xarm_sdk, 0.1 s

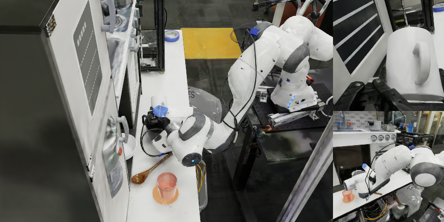R 647 140 139, 21 -95 -21, -94 -14 -30, 68. Camera 741 1086 1069, -9 -71 -70, -99 13 0
arm.set_servo_cartesian([646.9, 139.5, 138.9, -125.0, -68.3, -134.6])
arm.set_gripper_position(663)

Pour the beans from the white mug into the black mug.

arm.set_servo_cartesian([646.1, 137.4, 134.0, -127.5, -68.8, -132.7])
arm.set_gripper_position(268)
